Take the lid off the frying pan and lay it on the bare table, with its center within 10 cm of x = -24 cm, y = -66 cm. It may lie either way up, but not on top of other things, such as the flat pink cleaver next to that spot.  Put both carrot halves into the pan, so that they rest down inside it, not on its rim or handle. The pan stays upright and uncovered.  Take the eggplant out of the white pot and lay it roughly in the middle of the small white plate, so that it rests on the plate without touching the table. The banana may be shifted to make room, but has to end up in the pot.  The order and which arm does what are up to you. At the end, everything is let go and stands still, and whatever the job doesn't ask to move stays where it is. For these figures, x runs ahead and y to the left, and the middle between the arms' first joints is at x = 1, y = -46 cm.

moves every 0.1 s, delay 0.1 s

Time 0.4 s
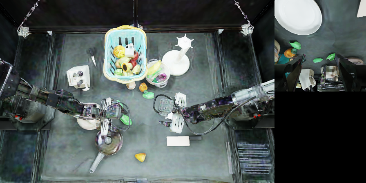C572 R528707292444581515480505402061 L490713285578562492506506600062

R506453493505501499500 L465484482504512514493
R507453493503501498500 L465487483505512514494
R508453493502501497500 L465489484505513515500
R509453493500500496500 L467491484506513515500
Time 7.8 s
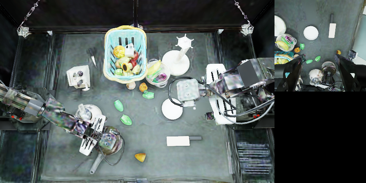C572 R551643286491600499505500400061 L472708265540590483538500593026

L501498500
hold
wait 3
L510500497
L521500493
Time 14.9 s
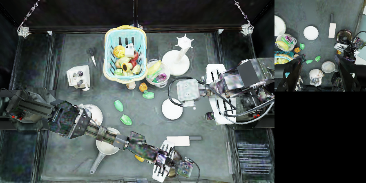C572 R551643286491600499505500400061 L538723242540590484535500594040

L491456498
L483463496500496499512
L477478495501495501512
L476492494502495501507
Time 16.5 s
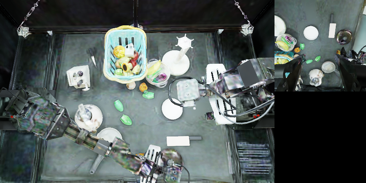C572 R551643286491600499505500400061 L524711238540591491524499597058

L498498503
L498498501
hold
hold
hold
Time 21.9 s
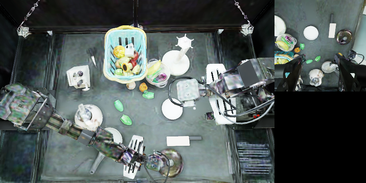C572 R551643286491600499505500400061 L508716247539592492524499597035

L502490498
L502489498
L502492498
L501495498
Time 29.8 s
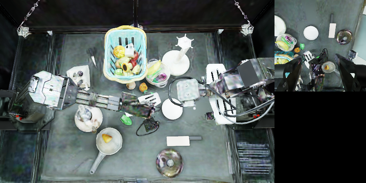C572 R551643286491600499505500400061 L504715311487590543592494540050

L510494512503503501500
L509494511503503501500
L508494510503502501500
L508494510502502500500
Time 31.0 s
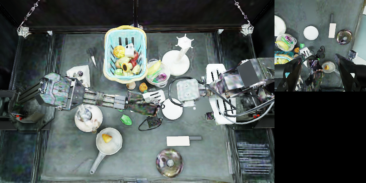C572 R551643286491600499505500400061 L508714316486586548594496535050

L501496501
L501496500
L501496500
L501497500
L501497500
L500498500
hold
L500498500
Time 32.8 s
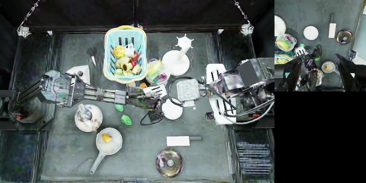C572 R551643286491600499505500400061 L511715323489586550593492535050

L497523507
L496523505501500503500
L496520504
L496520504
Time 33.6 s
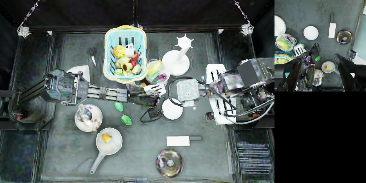C572 R551643286491600499505500400061 L511721327489586550594492534050

L496515502
L496512500
L496511499
L496511499
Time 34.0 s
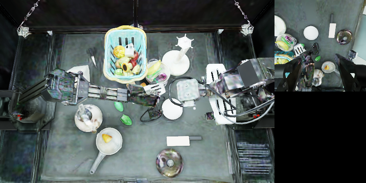C572 R551643286491600499505500400061 L511722327489586550594492534050

L496511499
L497509500
L498506500
L499503499
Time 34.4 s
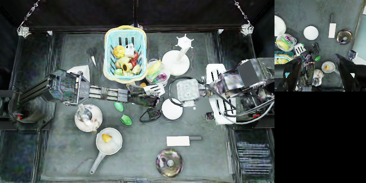C572 R551643286491600499505500400061 L510724327487585550594494535050

hold
hold
hold
L500500500500500500460
L500501500500500500460
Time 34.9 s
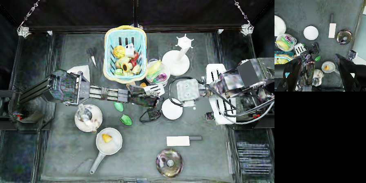C572 R551643286491600499505500400061 L510724327487585550594494535043

L500500500500500500464
L500500500500500500467
L500501500500500500468
L500500500500500500468
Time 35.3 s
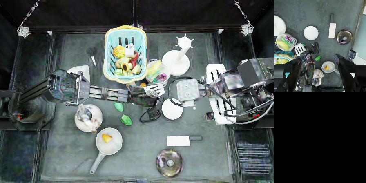C572 R551643286491600499505500400061 L510724327487585551594494535033

L500494496
L499488493
L498479487
L500470483
L502465481
L503465481499502497490
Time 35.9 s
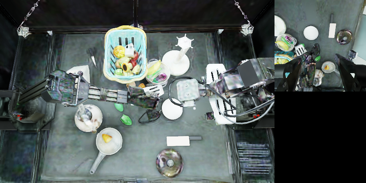C572 R551643286491600499505500400061 L508721325484585551593496536033

L505473487499502497490
L505481493499501497490
L504485496
L505487496
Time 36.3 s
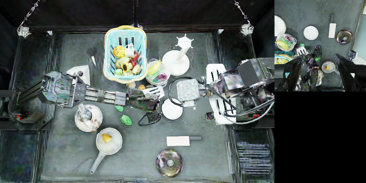C572 R551643286491600499505500400061 L508717322485585550593496536033

L505487496
L505487496
L504489497
L503494498
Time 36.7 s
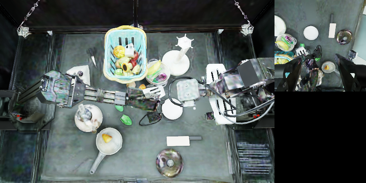C572 R551643286491600499505500400061 L509714321486585550593494536033

L501497498
hold
hold
hold
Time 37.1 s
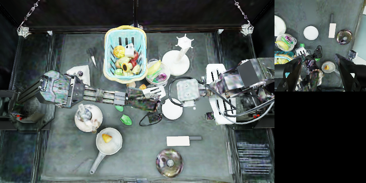C572 R551643286491600499505500400061 L509713321487586550593494535033

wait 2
L494500491498498500490
L488498482496496499490
L481499471494494499490
L477500465493493499490
L483502475495495499490
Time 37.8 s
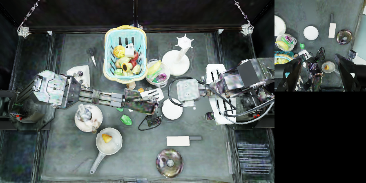C572 R551643286491600499505500400061 L506712314487588545592493540033

L482503475495495499490
L479503472493493499490
L484502479495495500490
L483502475495495500490
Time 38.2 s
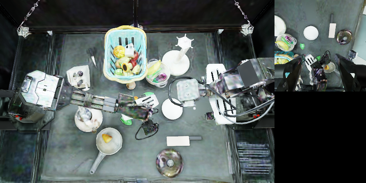C572 R551643286491600499505500400061 L501711305487592538589494546033

L479503471494493500490
L483503478495495500490
L482503476495496500490
L479504472495494500490
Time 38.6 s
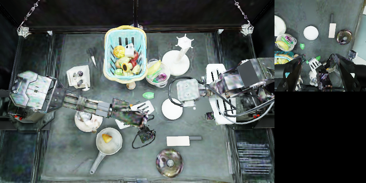C572 R551643286491600499505500400061 L496709296487594531586495551033

L484504478496495500490
L482505475496495500490
L479504471495494500490
L483505479496495500490
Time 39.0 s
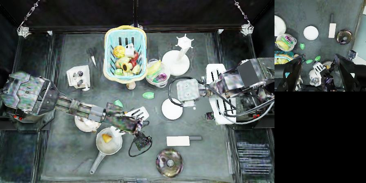C572 R551643286491600499505500400061 L491709287487596526583496556033

L481505475495495500490
L479506472494493500490
L483506479495494500490
L482508475494494500490
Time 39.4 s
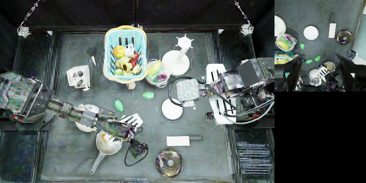C572 R551643286491600499505500400061 L486708277488598519579498561033

L479509472492492500490
L483508479494494500490
L483514478495495501490
L484519480495493501490
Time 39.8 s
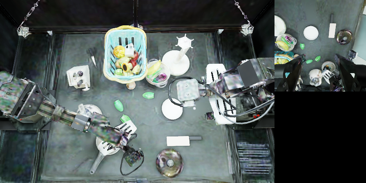C572 R551643286491600499505500400061 L481709269490599510575501566033

L486518483496494501490
L489521489498497501490
L492522495
L493524497
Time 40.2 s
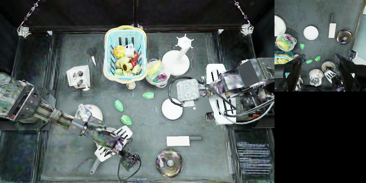C572 R551643286491600499505500400061 L478713263492600505573503569033

L493523499501498503490
L493523500501498503490
L493523501501498504490
L494522501501498504490
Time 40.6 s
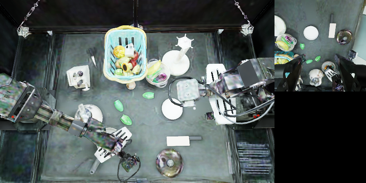C572 R551643286491600499505500400061 L478716262493600504573502569033

L494523502501499504490
L494523502501499504490
L494521502501499503490
L493517503501499503490
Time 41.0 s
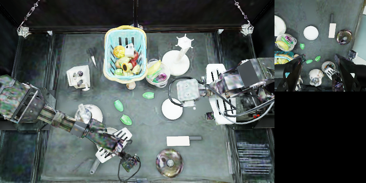C572 R551643286491600499505500400061 L478719262493600504572503569033

L494514503501499503490
L494514503501499504490
L493513503501499504490
L494513503502499504490
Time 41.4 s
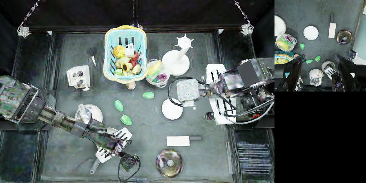C572 R551643286491600499505500400061 L478719262493600504572503569033

L495510502501499503490
L497506502
L498503502
L499502501
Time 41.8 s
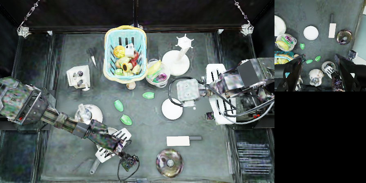C572 R551643286491600499505500400061 L477722262490599505572504569033

hold
hold
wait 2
L500500500500499500514
L500500500500500500514
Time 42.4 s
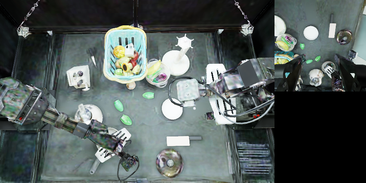C572 R551643286491600499505500400061 L476723262489599505572505569033

L501499500500500500512
hold
hold
hold
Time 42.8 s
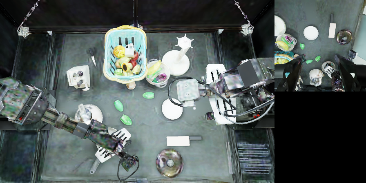C572 R551643286491600499505500400061 L476723262489599505572505569046

hold
L501489501
L501478500
L505465503500499498500
L510455506499499497500
L519460515498495495500
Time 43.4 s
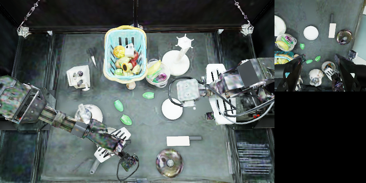C572 R551643286491600499505500400061 L476717263487599506572505570046

L525468523497493494500
L530478529497491493500
L532483530497490492500
L522488519497494494500
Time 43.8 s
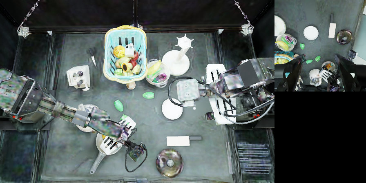C572 R551643286491600499505500400061 L484709271492600503565503576046

L522491519497495494500
L526492521498496494500
L531492526498495494500
L533495531498494495500
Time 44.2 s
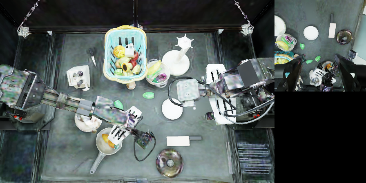C572 R551643286491600499505500400061 L491706279498600500559501580046

L533496531498494496500
L533495530498495496500
L531496530498495496500
L531496530498495495500
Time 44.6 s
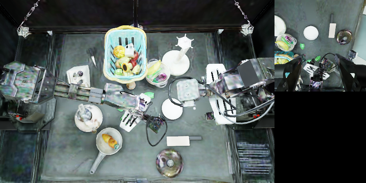C572 R551643286491600499505500400061 L501706290502600499553500585046

L521496520499497496500
L521496520498497496500
L525496523498496496500
L528496529498494495500
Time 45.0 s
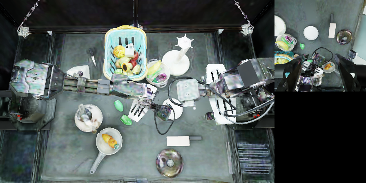C572 R551643286491600499505500400061 L508706298505600498549500587046

L529496535498493494500
L527496537498493494500
L526497535498494494500
L524496536498494494500
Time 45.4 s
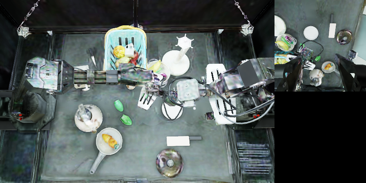C572 R551643286491600499505500400061 L517707311511599496541499591046

L524496536497493494500
L522496538498493494500
L520497538498493494500
L514495525499496495500
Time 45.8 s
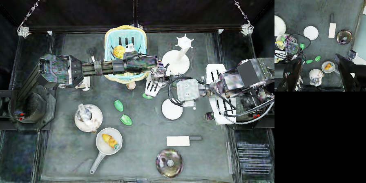C572 R551643286491600499505500400061 L524708324516599495532500595046

L511496521499497495500
L511494519499497495500
L512495518499498495500
L510494518499497496500
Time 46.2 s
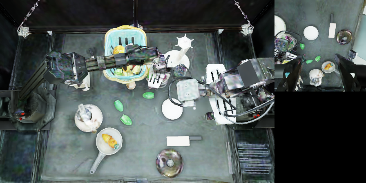C572 R551643286491600499505500400061 L527709331519598494527500596046

L508493516499498496500
L506493512500498497500
L506492510500499497500
L505493508500499497500
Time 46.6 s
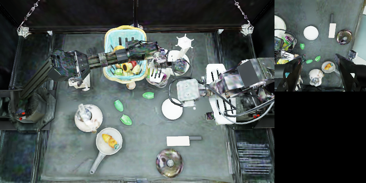C572 R551643286491600499505500400061 L528710337521598494524501597046

L506493508500499496500
L506493509500499496500
L506491509500499496500
L505492506
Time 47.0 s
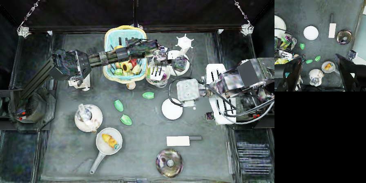C572 R551643286491600499505500400061 L529710339522597494522501598046

L504492504
L504491501
L504491500
L504491501
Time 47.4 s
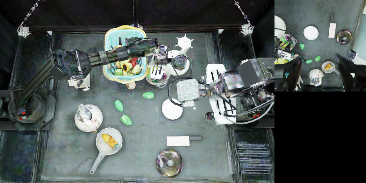C572 R551643286491600499505500400061 L529710341523597494521501598046

L503493501
L502495500
L501496500
L501496500
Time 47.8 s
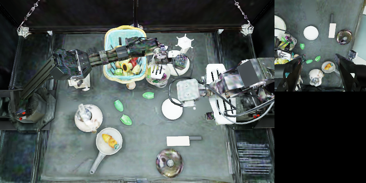C572 R551643286491600499505500400061 L530709341524597494522501598046

L501496500
L500496500
L500497500
L500497500
L500497500
L500497500
L500498500
hold
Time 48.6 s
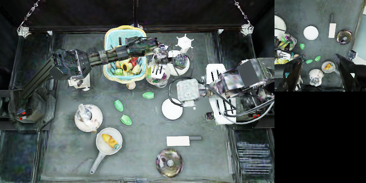C572 R551643286491600499505500400061 L530709341525597494522500598046

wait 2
L501507502500500499500
L504515502501501498500
L504521501
L502524500
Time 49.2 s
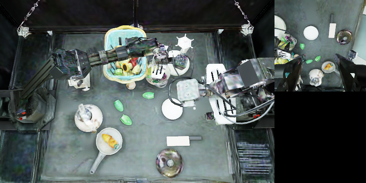C572 R551643286491600499505500400061 L532710341527596495523499597046

L501528499
L501532498
L499529498499500503500
L499527497499500503500
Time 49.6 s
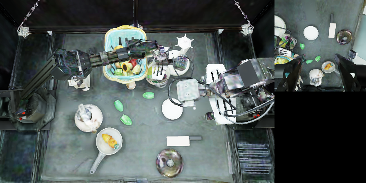C572 R551643286491600499505500400061 L533713342529596496523497597046

L499527497
L499528497499500503500
L498524496499500503500
L498524496499501503500
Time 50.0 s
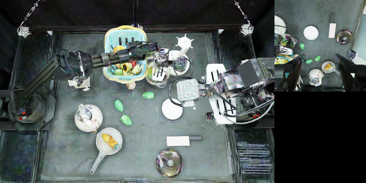C572 R551643286491600499505500400061 L534717342529596496522497597046

L498524496499501503500
L498525496499500503500
L499524496
L498522495
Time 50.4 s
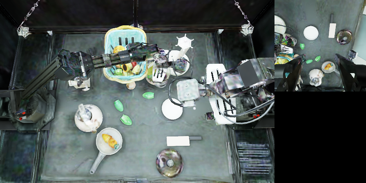C572 R551643286491600499505500400061 L534719342529596496523497597046

L498520495499500503500
L497519497499500503500
L497518496499500503500
L497517497499500503500
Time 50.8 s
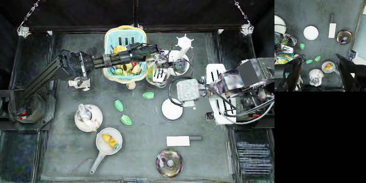C572 R551643286491600499505500400061 L534720342530595495523498597046

L497518496499500503500
L497516497
L498509498
L499503499
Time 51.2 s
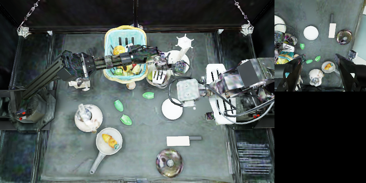C572 R551643286491600499505500400061 L534724341527596495523499597046

hold
hold
hold
hold
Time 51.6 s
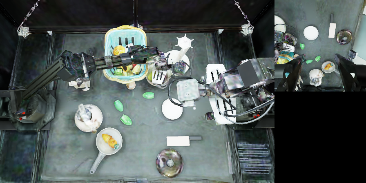C572 R551643286491600499505500400061 L533725341527596495523499597046

hold
hold
hold
L499500500500500500460
L500499500500501500460
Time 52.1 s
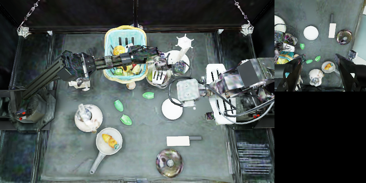C572 R551643286491600499505500400061 L533725341527596495522499597042

L500499500500501500464
L500499500500501500465
L500499500500500500466
L500499500500500500466
L502493499499500496490
L505488498498500493490
